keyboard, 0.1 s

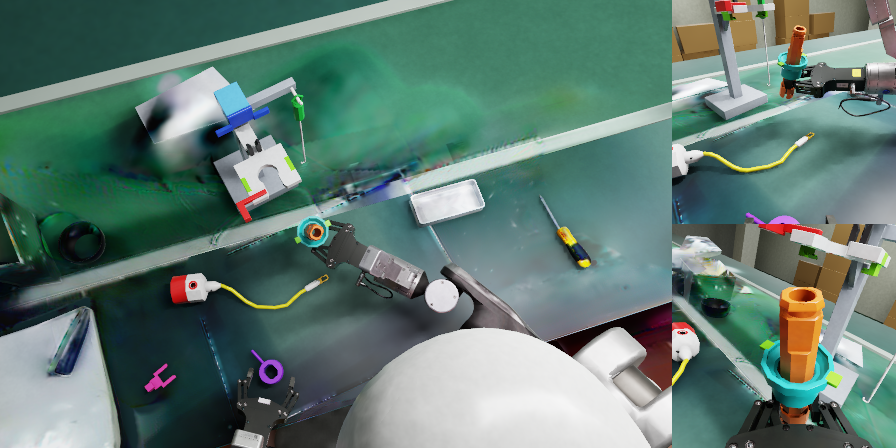R -39 951 303, -88 4 47, 45 -23 86, 26. L -118 999 41, 17 36 92, 98 5 -20, 69. Camera 1059, 0 95 32, 100 0 0

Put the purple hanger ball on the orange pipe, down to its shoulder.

R> x26 L> f3 s5 q1 l1
